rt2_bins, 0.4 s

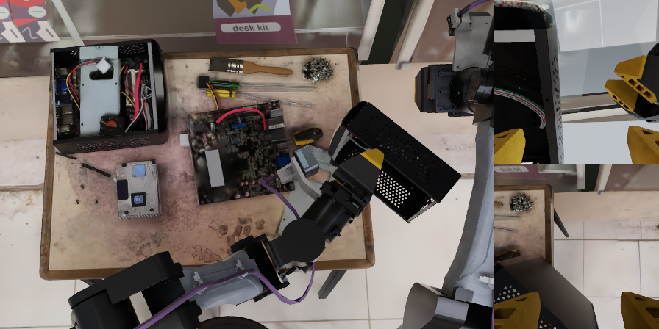R 405 -287 264, 43 3 -90, 8 -100 0, 50. L 308 -191 193, 80 -60 4, -2 4 100, 66. Camera 54 -22 1052, 27 1 -96, 6 -100 0

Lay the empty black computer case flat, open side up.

0 128 128 128 128 128 128 119 146 114 127 129 128 128 91
